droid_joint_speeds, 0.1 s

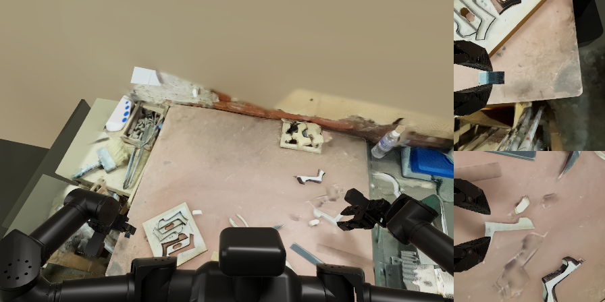R joints -21 -118 46 -127 -58 22 33, 301 -404 73, 17 29 -94, 86 -52 -1, 39. L joints -24 119 -40 -125 -71 -60 -4, 217 466 70, 0 -1 -100, 24 97 -1, 22. Camera -22 36 1176, 49 3 -87, 4 -100 -1

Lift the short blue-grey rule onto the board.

[0.00, 0.00, 0.00, 0.00, 0.00, 0.00, 0.00, 0.58, 0.01, 0.01, 0.00, 0.00, 0.03, 0.01, -0.03, 1.00]
